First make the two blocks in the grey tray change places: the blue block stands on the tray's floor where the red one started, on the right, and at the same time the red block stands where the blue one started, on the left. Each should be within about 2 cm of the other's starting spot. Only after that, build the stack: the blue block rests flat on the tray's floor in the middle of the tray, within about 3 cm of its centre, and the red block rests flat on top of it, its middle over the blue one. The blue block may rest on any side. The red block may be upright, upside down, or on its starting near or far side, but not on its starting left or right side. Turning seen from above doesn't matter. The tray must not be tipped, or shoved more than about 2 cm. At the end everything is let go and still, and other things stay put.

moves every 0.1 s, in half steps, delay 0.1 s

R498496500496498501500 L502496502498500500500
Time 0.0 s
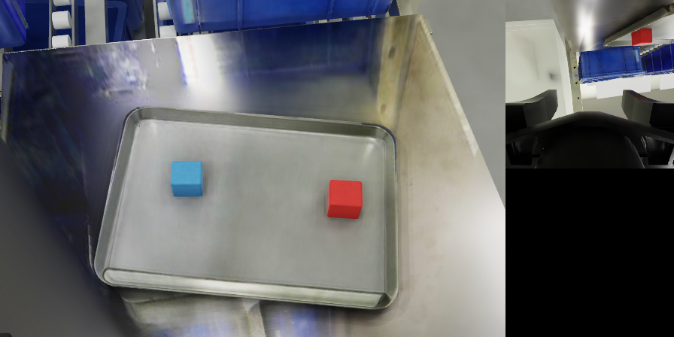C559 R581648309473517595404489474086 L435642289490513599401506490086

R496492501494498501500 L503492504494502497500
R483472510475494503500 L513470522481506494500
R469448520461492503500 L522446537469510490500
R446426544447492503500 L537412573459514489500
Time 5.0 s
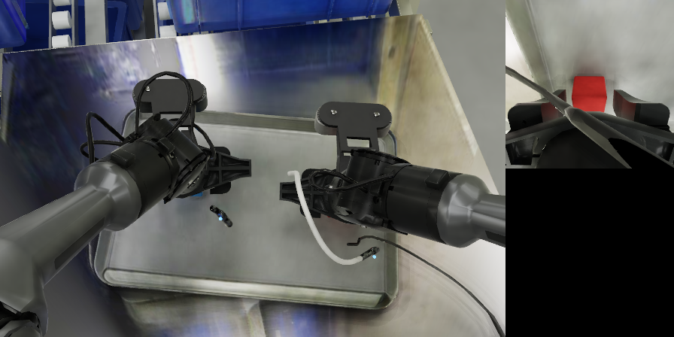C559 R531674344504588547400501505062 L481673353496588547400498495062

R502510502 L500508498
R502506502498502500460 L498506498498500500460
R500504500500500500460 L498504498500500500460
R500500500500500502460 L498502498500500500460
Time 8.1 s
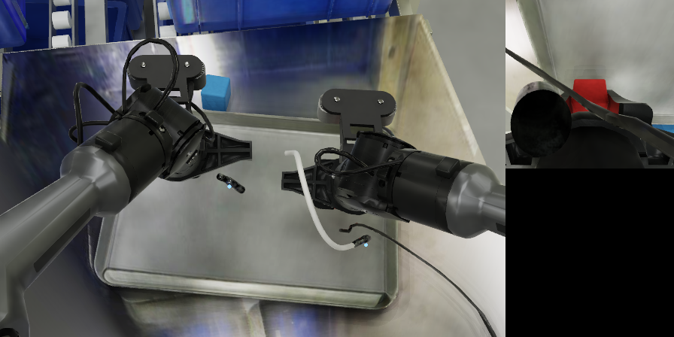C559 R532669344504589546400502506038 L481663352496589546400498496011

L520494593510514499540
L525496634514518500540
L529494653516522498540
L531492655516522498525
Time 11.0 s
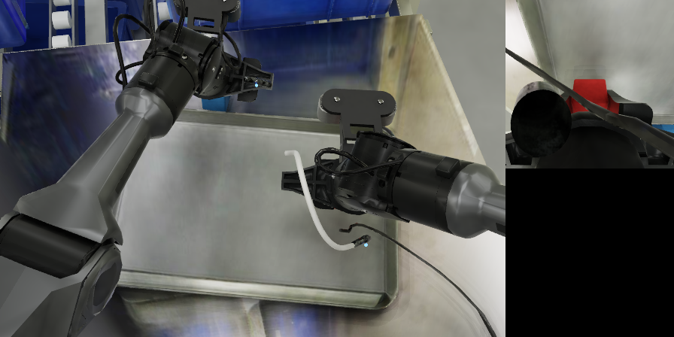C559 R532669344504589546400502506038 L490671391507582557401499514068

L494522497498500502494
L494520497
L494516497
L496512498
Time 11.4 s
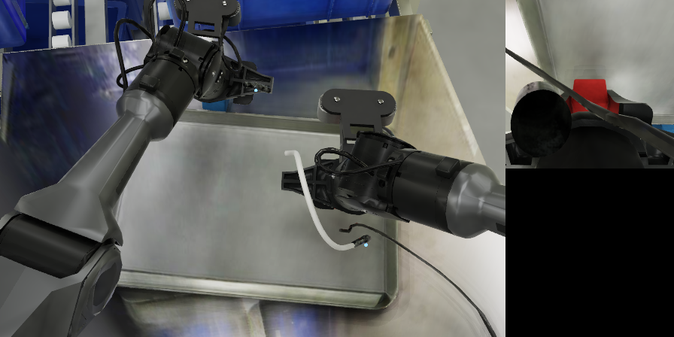C559 R532669344504589546400502506038 L490673390507582557401499514062

L496508498498498502460
L496506499498500502460
L496506499498500502460
L498506500498500502468
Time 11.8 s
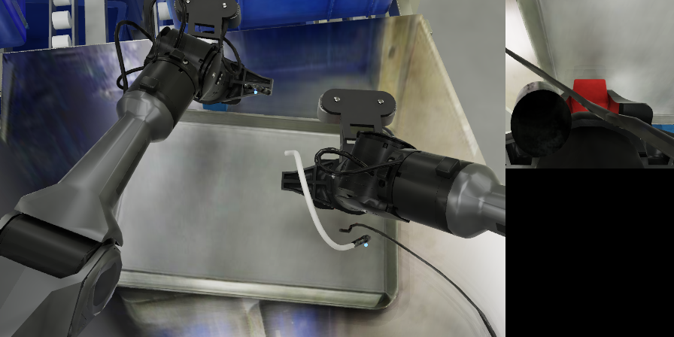C559 R532669344504589546400502506038 L490673390507582557401499514033

L498504500498500502468
L498504498498500500468
L498490498
L498474498
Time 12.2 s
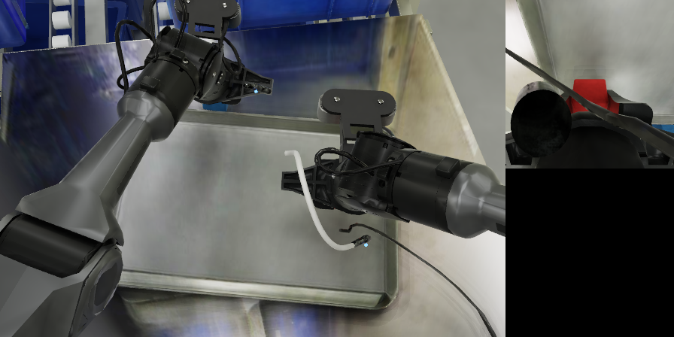C559 R532669344504589546400502506038 L490674390507582556401499514033

L498446498
L502420500
L504420501
L504434497
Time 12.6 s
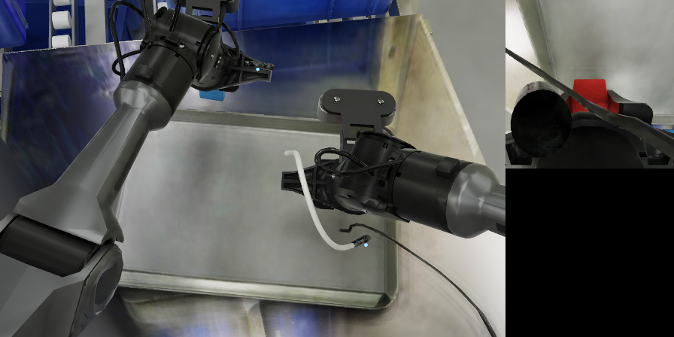C559 R532669344504589546400502506038 L489664391506582556401498514033

L502466496
L502488496
L504498497
L504498499
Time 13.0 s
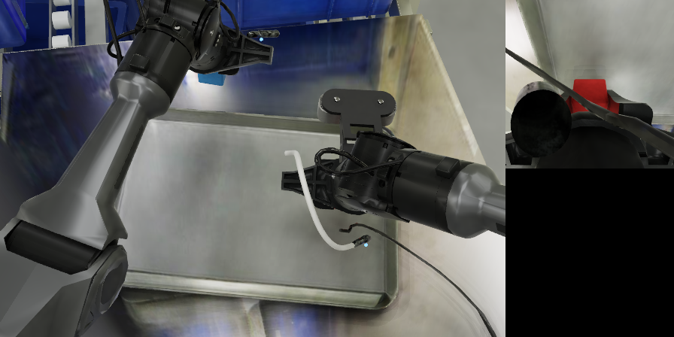C559 R532669344504589546400502506038 L489660391506583556401498514033

L504494499
L504494499
L504494499
L502494500
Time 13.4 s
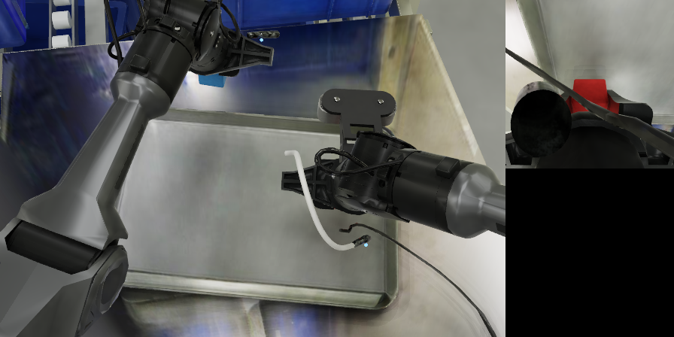C559 R532669344504589546400502506038 L489661390506583555401498514032

L502492500
L502492500
L500492502
L500494502
L502496502
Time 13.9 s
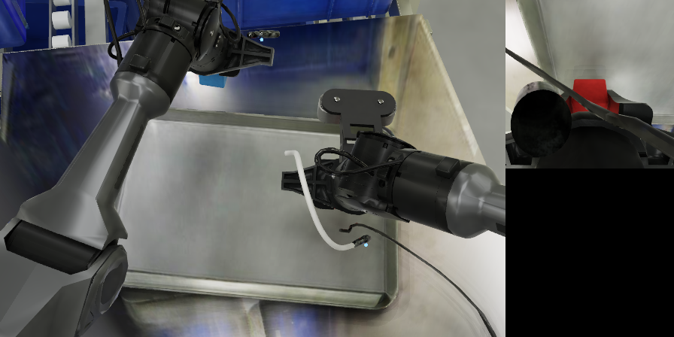C559 R532669344504589546400502506038 L489660390507583555401498514032

L500496502
L491496495
L481500490500498500490
R484500502500490500490 L445502471502494500490
R484500502500490500490 L447502473502494500490
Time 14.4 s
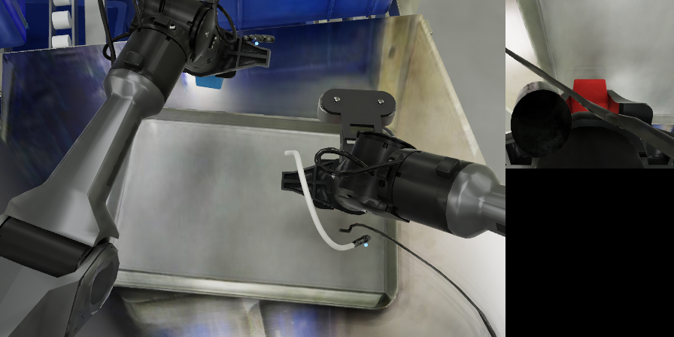C559 R532669344504589546400502506038 L487660388506583555401498514032

R469500504500482500490 L421504458502492500490
R410500513502452500490 L389508440502488500490
R354502520502420500490 L361512422502486502490
R309502524504396502490 L345514418502486502490
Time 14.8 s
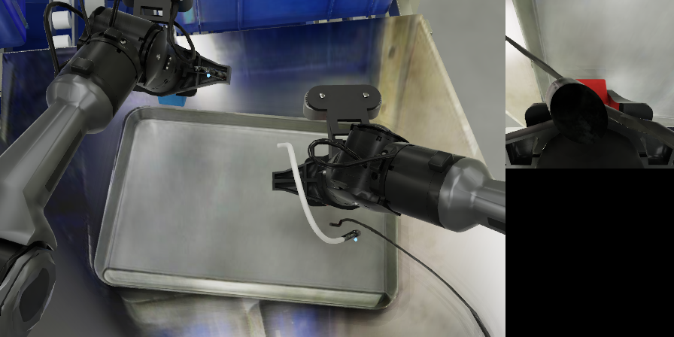C559 R523669347497589546401503487038 L470659378503583556400499508032

R290502522504384502490 L343516416502488502490
R296502519505388505490 L366520425500490502490
R309500514505394507490 L389526434498492500490
R366502505503426508490 L435528459496494499490
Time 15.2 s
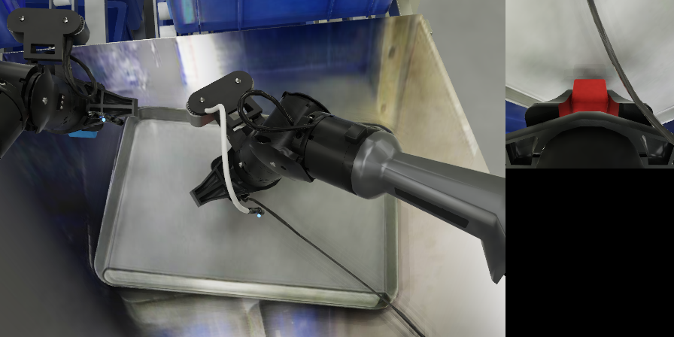C559 R493673352472590534426503433038 L445657365498581558400498500032

R416500497503454508490 L469530478
R452494494503480510490 L493530491
R468492496503492510490 L501530494494500499490
R474494495501496510490 L502532496494500499490
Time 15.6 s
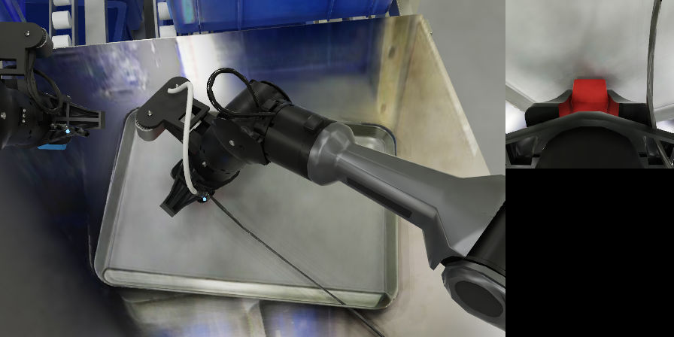C559 R485675352467590528440503420038 L441656362497581558400497499032

R476494495501498510490 L502532498494500499490
R474496495501498510490 L502532498494500499490
R476496495501498510490 L502532496494500499490
R476496495501498510490 L502530496494500499490
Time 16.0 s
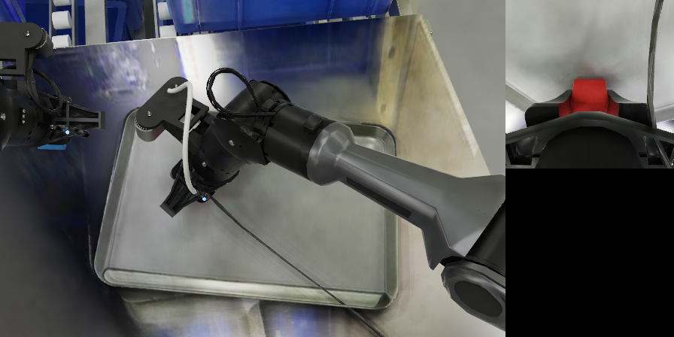C559 R485675352467590528440503420038 L441657362497581559400497499032

R476496495501498510490 L502528498494500499490
R475492493501498510527 L502518500
R477490493501498510527 L502510500
R480468496501498508522
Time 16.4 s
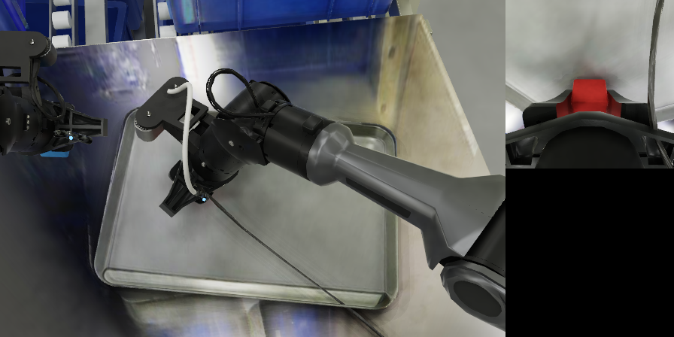C559 R485677352467590528440503420060 L441660362498583556400498499032

R480434497503498510500
R490412497503500510522 L510498499500502498490
R501400496503502510522 L519498496500504500490
R531412494503506510511 L553498493500512500490
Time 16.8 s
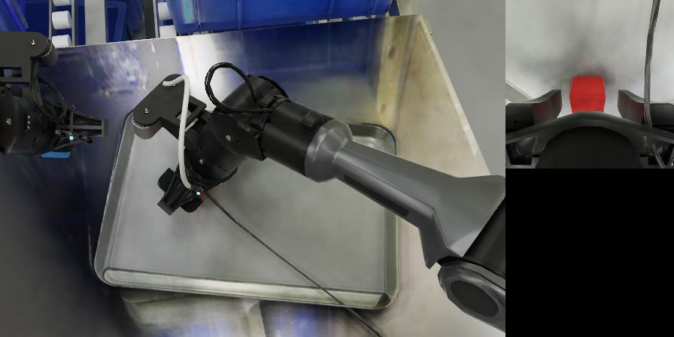C559 R485672351468591527440502420084 L442660362498583556400498500032

R558426491505510511500 L582498486500518500490
R602448493505518511500 L624498479500526500490
R631462498504526513500 L652494475502532500490
R653466503506530513500 L673490471502536500490
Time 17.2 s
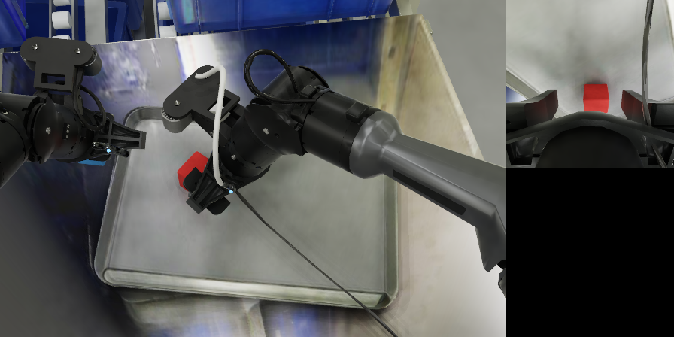C559 R500667347470591528435502424085 L460662359506583555401498514032

R661468504509532511500 L679490470504540501490
R663474502509532509500 L681488472502540500490
R663480500507530509500 L681492474502540500490
R663484500507530509500 L681494472500538502490
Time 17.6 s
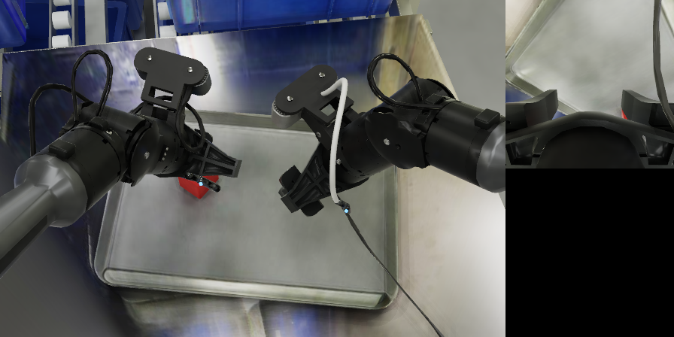C559 R530664346474590534423502436085 L491661355520582553407498537032

R663488498507530507500 L681496470500538502490
R654492497505528507500 L671494471500536502490
R643496498505526507500 L661492472502536500490
R613498500503520506500 L626496478502528500490
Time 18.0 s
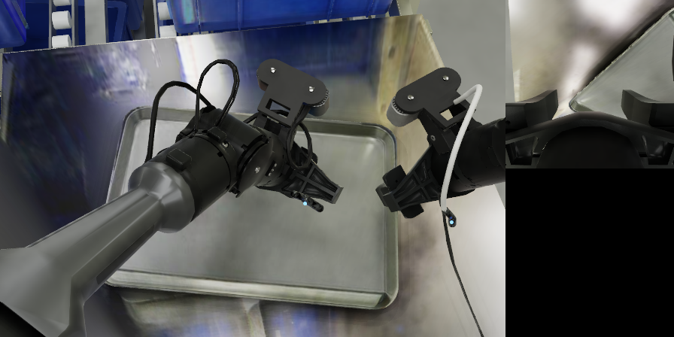C559 R555662344479590539415502448085 L517662351529583548416498554032

R586500503503516504500 L599500482500522500490
R548500506503510504500 L558510489500512500490
R523502507503506504500 L531518494500508500490
R505504507501504504500 L512522498
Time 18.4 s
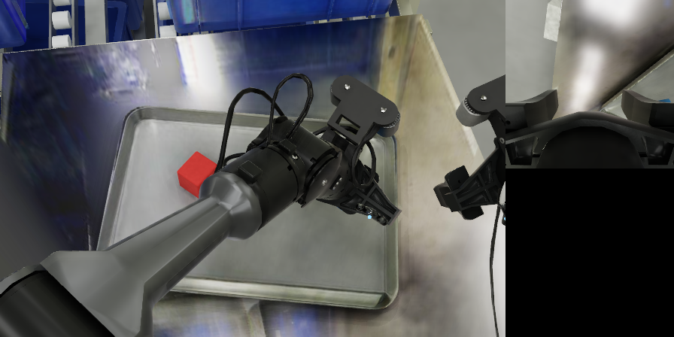C559 R569661343481589541411502455085 L533668348534584543423498564032

R499504508 L508522503
R497504510501504504500 L506516503
R495504509501504504500 L504512501
R495504509 L502502500
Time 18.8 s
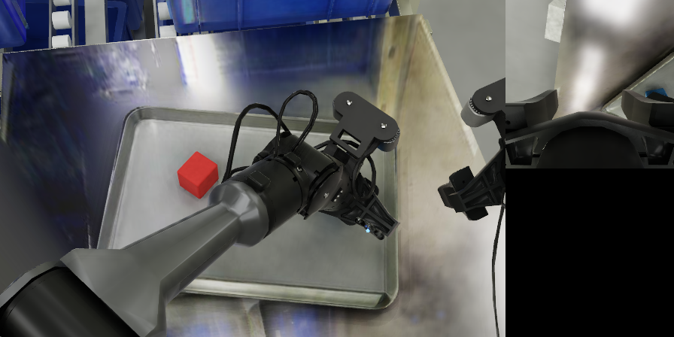C559 R570662343481589541411502455085 L533673348534583544424498564032

R495504509501504504500 L500500498
R497504508
R497504506 L499500496
R498506502 L499498496
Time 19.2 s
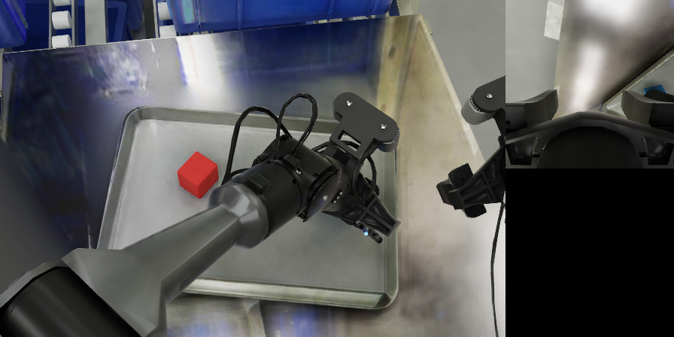C559 R569661344480588543410502456085 L534673349535582545424498564032

R500506500 L499500496
R500506500 L499500496
L499498496
L499500496
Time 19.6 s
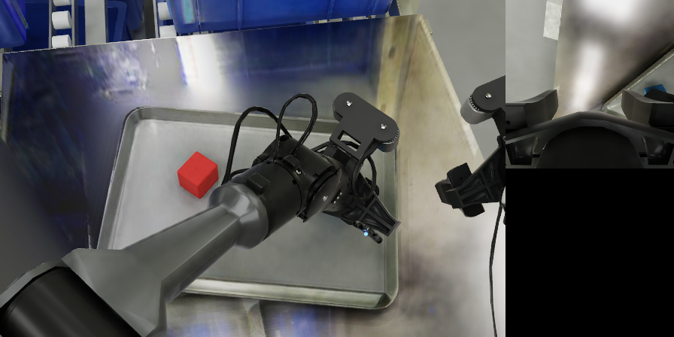C559 R569662344480588542410501456085 L534673349535582545424498564032

L499500496
L499500496
L499500496
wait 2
L498498498500500500533
L498496498500500500533
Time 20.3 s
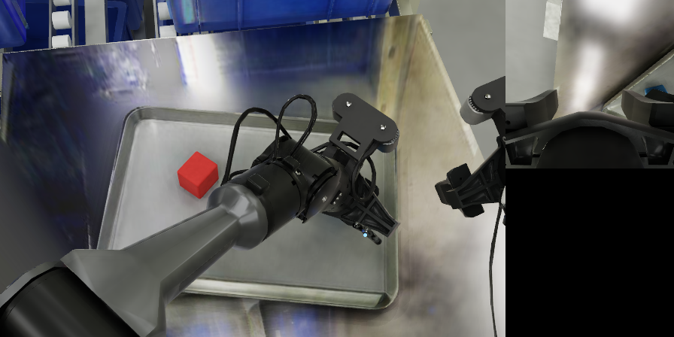C559 R569662344480588542410501456085 L534673348535582544424498565037

L500472498500500500527
L505438507502500498507
R484500498500494500500 L484414514504498497522
R466500498500488500500 L465398520507498495522
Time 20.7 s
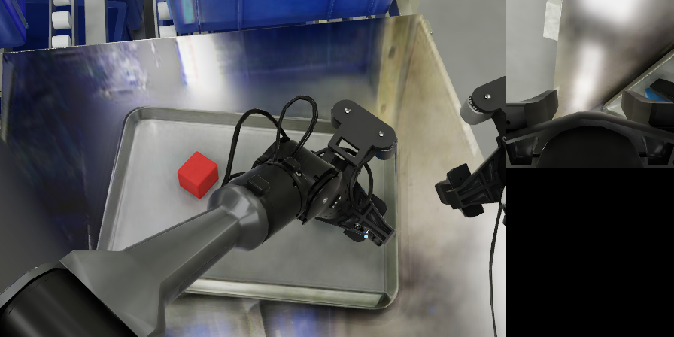C559 R569662344480589542410501456085 L532672345532586540424498565074

R426500495500476500500 L412418525507496495511
R394496495502466500500 L365446531504494497500
R373492496504460502500 L333476533502492500500
R368492495504458502500 L326486535504492501500
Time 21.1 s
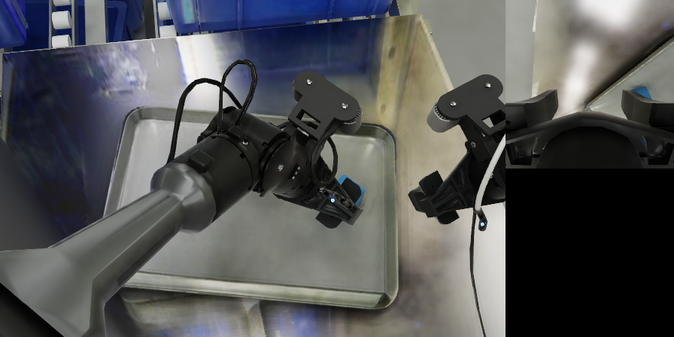C559 R556663343475589538417500443085 L514663347531586540423499564085

R372492496504460501500 L336486534506492501500
R376490494504462501500 L345486533506494499500
R410488495502470500500 L392488529506494499500
R442488495502480500500 L433490522504496499500
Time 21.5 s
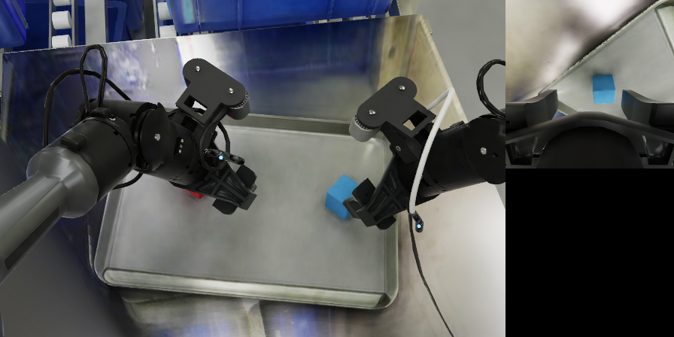C559 R537664343467589533430501428085 L487663350529587541421497561085

R473488493502488500500 L474492515
R485488494502492500500 L490492513
R491486495502494500500 L497494510
R492486497 L497494510
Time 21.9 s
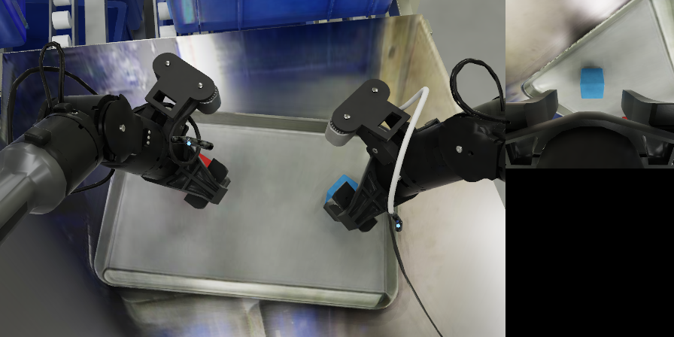C559 R534665343466589532433501426085 L484662351529586542421497561085

R492484497 L497494510
R492484497 L497494510
R492486497 L499494508
R494490497 L499496508
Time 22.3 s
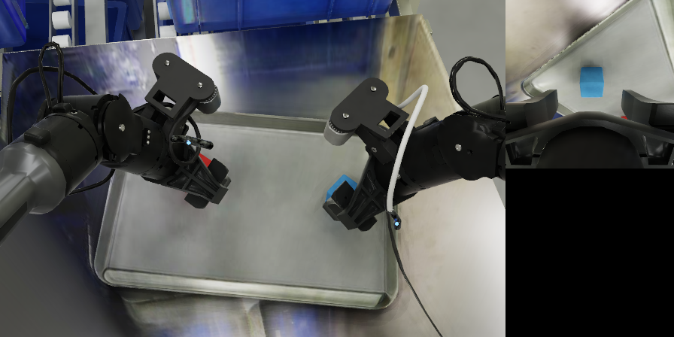C559 R534664343466589531433501425085 L484662351529586542421498561085

R498492498 L499496508
R500492500 L501496506
R500494500 L501498504
R500496500
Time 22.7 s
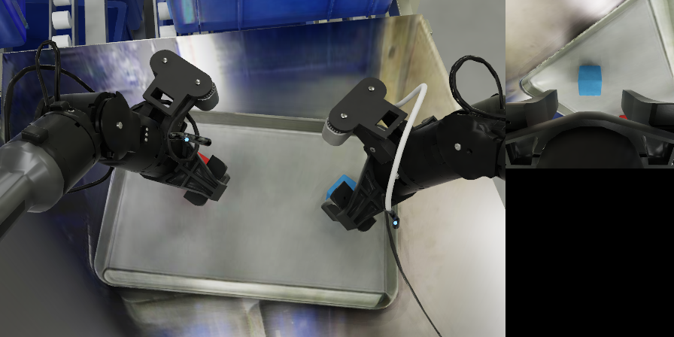C559 R534663342466589531434501425085 L484662352529586542420498560085

hold
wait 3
R498514504500498500500 L501514506
R493526509500496500500 L505526509
R490546517500492500488 L508544515500500498488
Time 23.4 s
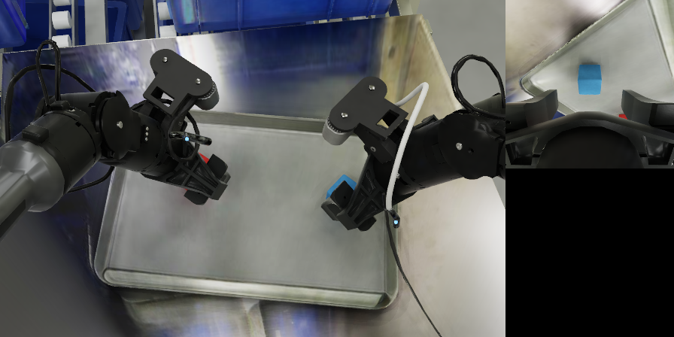C559 R533663342465588531435501424085 L484663352529586542420498560085

R485564522500490500488 L512558518500502498488
R490564519500492500494 L508556513500502500494
R498556514 L505550507
R505540509 L502534500
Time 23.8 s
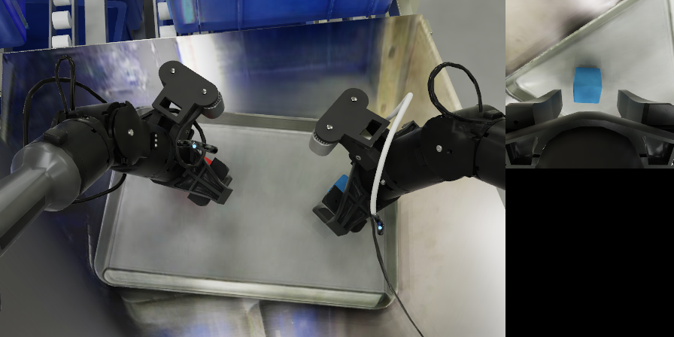C559 R530671344462588529440501420074 L486671355530585543420498560074

R507530505 L501524496
R509522505498502498488 L501516492498500500488
R510518503498502498488 L499512490498500500488
R510516503498502498494 L499510490498500502494
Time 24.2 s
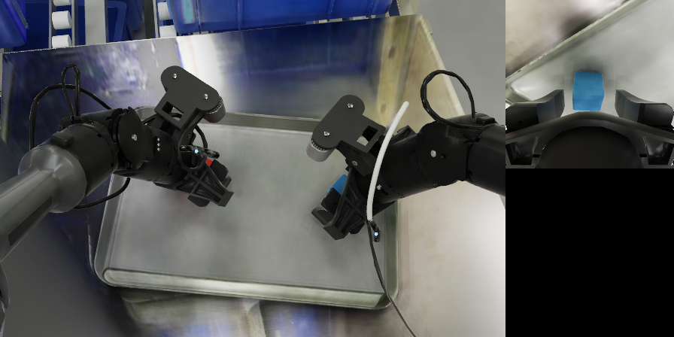C559 R530673345462588529440501420062 L486672356530585543420498560062

R510514503 L499510490
R510514503 L499508492
R510512503 L501506492
R508510501498502500460 L501504494500502502460
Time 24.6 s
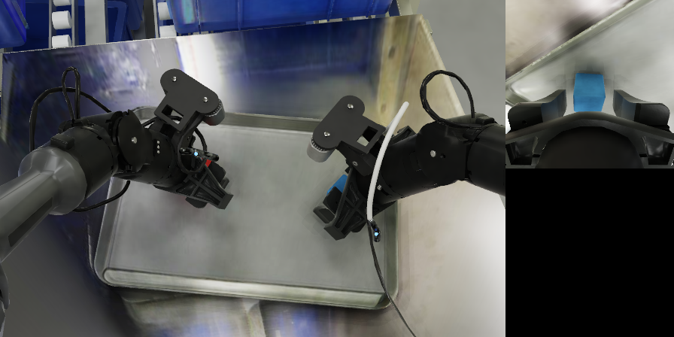C559 R530674345463588529440501420062 L486673355530585543420498560062

R504508501498502500460 L501502496500502500460
R502504500500502500460 L500500500500500500460
R500502500500500500467 L500498500500500500467
R500502500500500500467 L500498500500500500467
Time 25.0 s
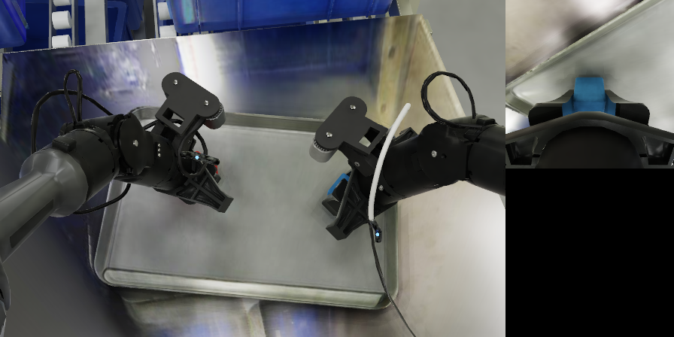C559 R531675345463588529439501420033 L486674355530586542420498560034

R500502498500500500467 L500498500500500500467
R500494498 L500484500
R500484498 L500470500
R500468498 L502444500
R500452498 L502418502
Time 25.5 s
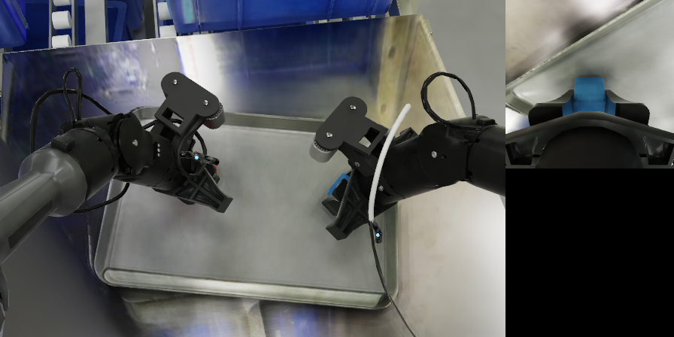C559 R531675345463588529439500421033 L485672354529586542420498560034

R500446500 L501418504
R498446502 L502430502
R498462502 L502456500
R500472502 L502474500
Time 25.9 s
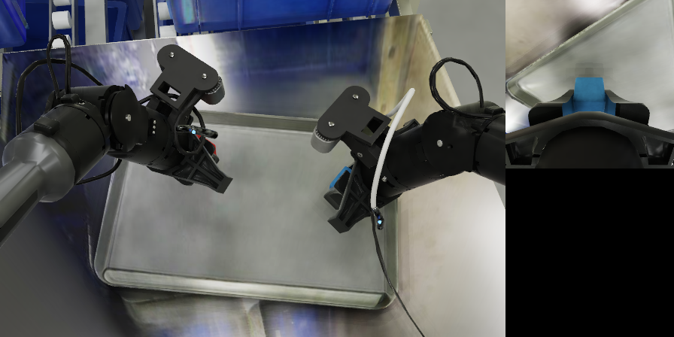C559 R531669345463589528439500421033 L486662355529586542420498561034

R500478502 L502484502
R498480502 L501486504
R498480502 L501486504
R498480504 L502488502
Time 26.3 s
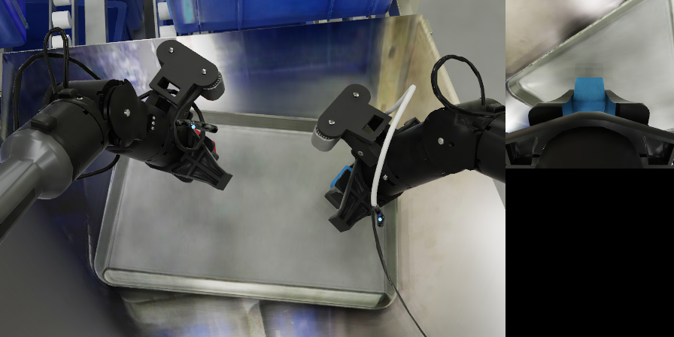C559 R531669345463589528439500421033 L486661355529586542420498561034

R498484502 L500492502
R498490502 L500496502
R500496500
hold
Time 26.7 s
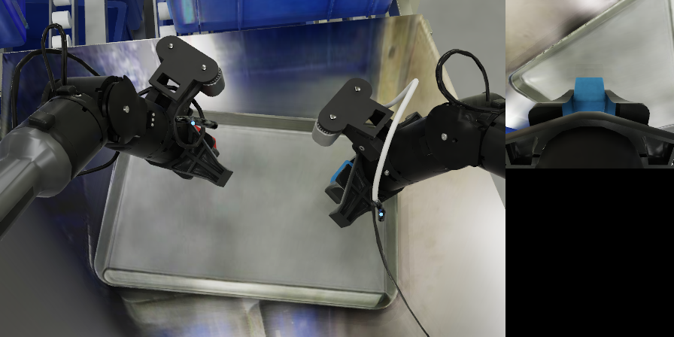C559 R531667345463588529439500421033 L486660355530586542420498560034

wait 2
R482500500 L490502499500496500490
R464500499 L480502497500492500490
R420502498500498500490 L452504494500482500490
R384510493 L429508491500472500490
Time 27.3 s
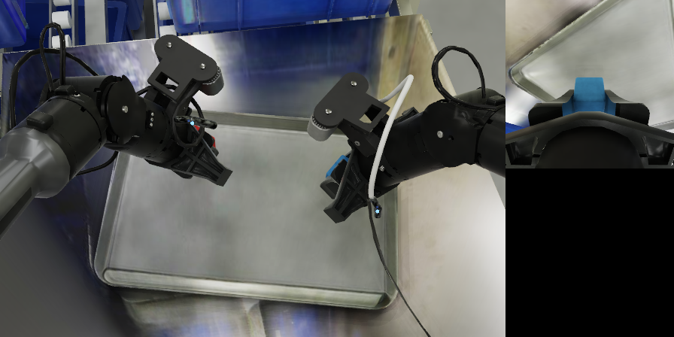C559 R526665346462587530439501421033 L484659354529586543419498558034

R366518491496496499490 L414510493500466500490
R364522493 L412510495500464498490
R402528496498498500490 L436510496500474500490
R440532496 L458510497500484500490
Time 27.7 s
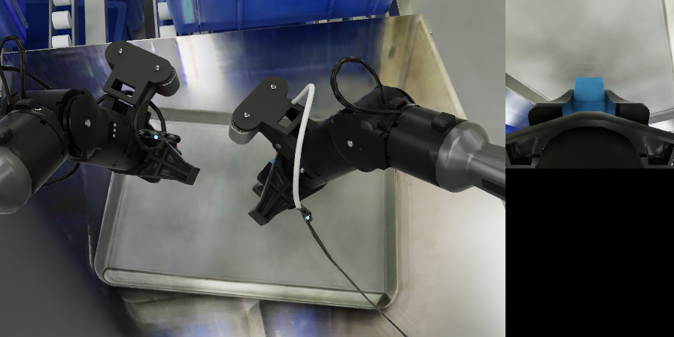C559 R504668345462588528440500420033 L471659353521586547410498543034

R474532497 L478510499500492500490
R490526503 L490512501
R491518505 L492512501
R494514503 L494512501
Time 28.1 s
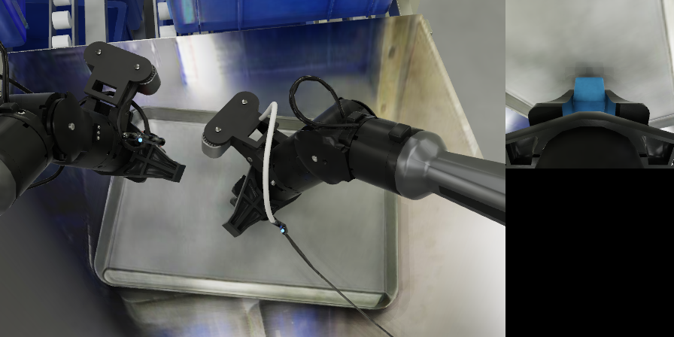C559 R502673344463589527440499420033 L469659353520585548409498541034

R496512501 L494512499
R496508501 L494512499
R496506501 L496510499
R496504499 L498506500
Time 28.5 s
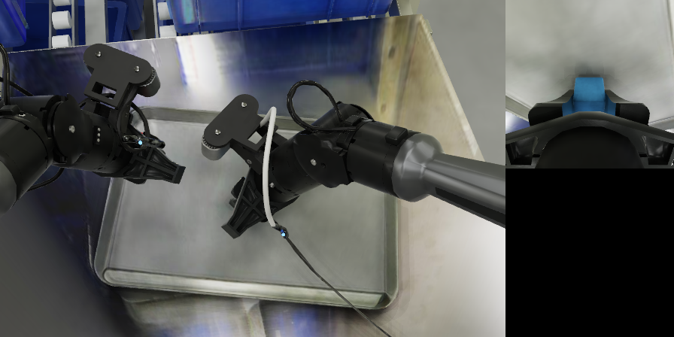C559 R502674345463589527440500420033 L469660353520585548408498540034

R496500499504498501532 L498506500
R496498499504498501532 L498504500
R496476501504498501526 L500504500
R498452502502498500506
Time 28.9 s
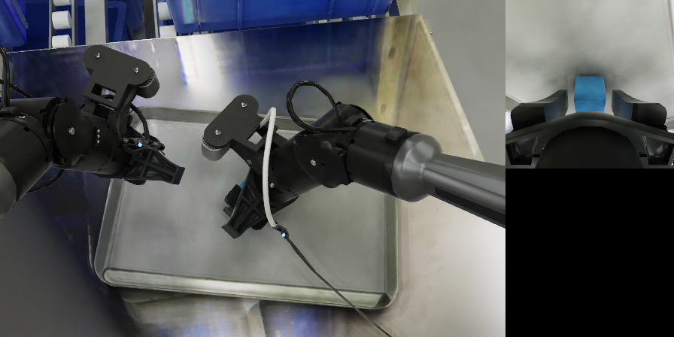C559 R502674345463589527440500420061 L469660353519585548408498540034

R526432501502506500522 L525502495500504500490
R554420501504514502522 L545502492500508500490
R604438503504528502510 L589502483500516502490
R649468505502538500500 L620502477500522502490
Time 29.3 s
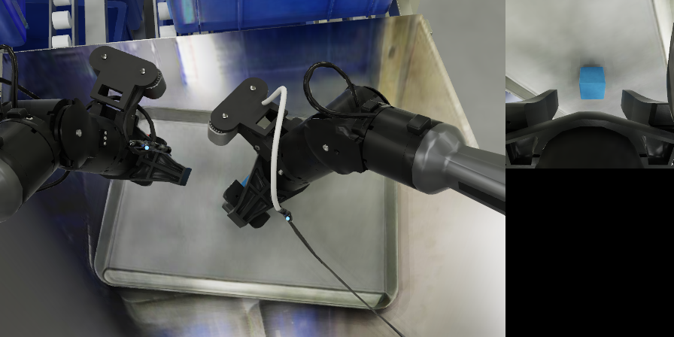C559 R508663344464588530436500423085 L474660351521585548409499542034

R673492506500544498500 L640502477500526502490
R674498508504546501500 L644498478502526500490
R636500509506536501500 L615498480502520500490
R602502509504526501500 L587498483500516500490
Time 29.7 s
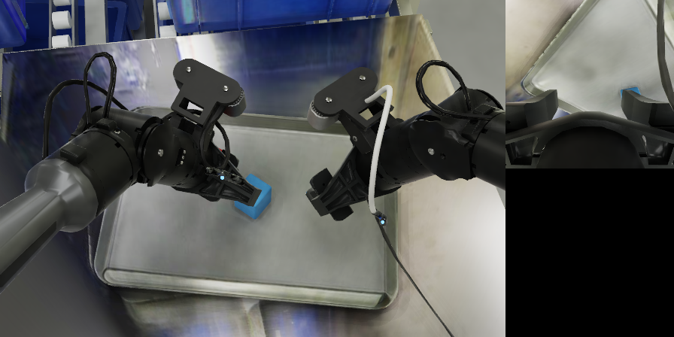C559 R533662344473589536420500440085 L494661348527585545415498553034

R553504509504514501500 L545498492500510502490
R524506505504506501500 L522498499
R507506505 L508496501
R503508504 L504496501
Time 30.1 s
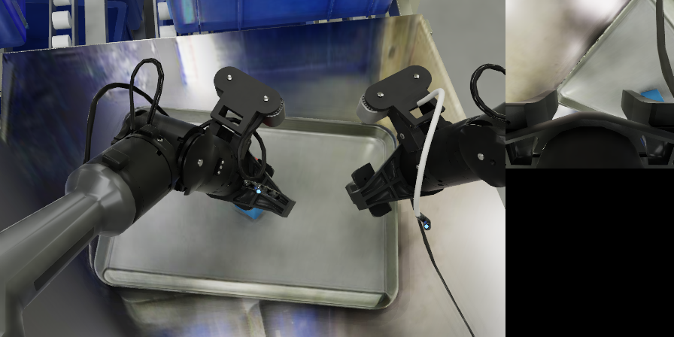C559 R542661344475589539415500447085 L502662347529586543418499557034

R503508506 L506494501
R503508506 L506494501
R501508504 L504496501
R502506502 L502498498
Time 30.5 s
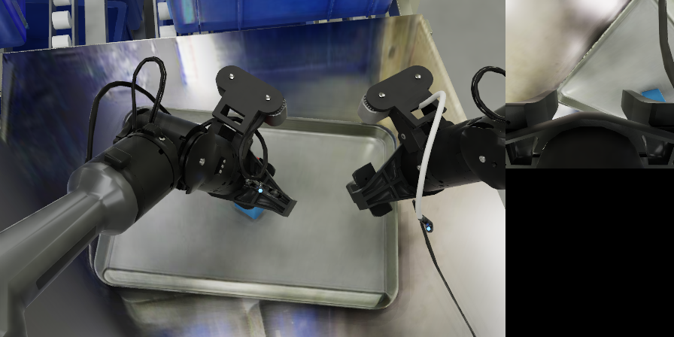C559 R543661345475588540415500447085 L502662347528585543418498557034

R502506502
R500504500
R500504500
R500504500
R500504500
hold
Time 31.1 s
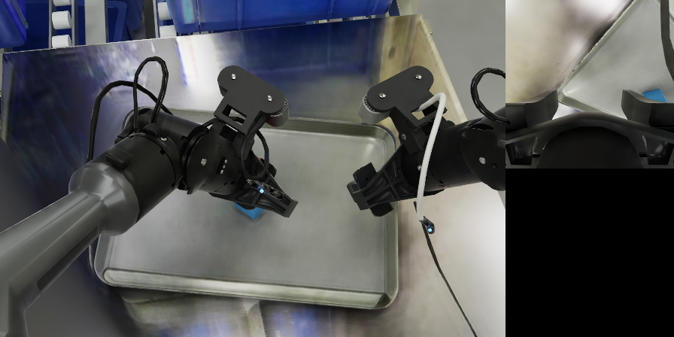C559 R543662345475588540415501447085 L502661347528586543418498558034

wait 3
L502500500
L504498502
L506504503
L507510505
L505518505
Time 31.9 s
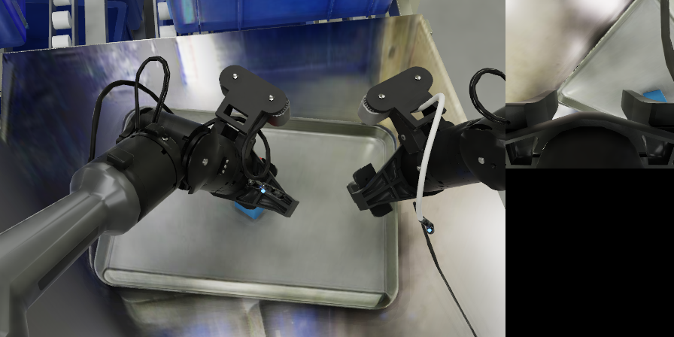C559 R543662345476588540415501447085 L503662347528586543419498558034

L503520504
L503514506
L501512504
L500510502
